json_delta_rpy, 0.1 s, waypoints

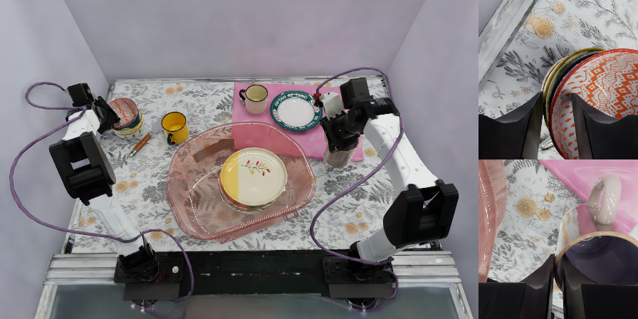R 320 -239 178, 37 22 -91, 52 -85 1, 5. L 491 493 84, 65 18 -74, 55 -78 29, 31. Camera -186 20 958, 51 2 -86, 0 -100 -2

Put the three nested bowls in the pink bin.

{"right": {"position": {"x": -12.2, "y": 27.1, "z": 59.4}, "rotation": {"roll": -0.1, "pitch": 1.9, "yaw": -1.5}, "grip": 0.00}, "left": {"position": {"x": -3.3, "y": 0.6, "z": -3.4}, "rotation": {"roll": 0.1, "pitch": 1.4, "yaw": 0.4}, "grip": 0.00}}
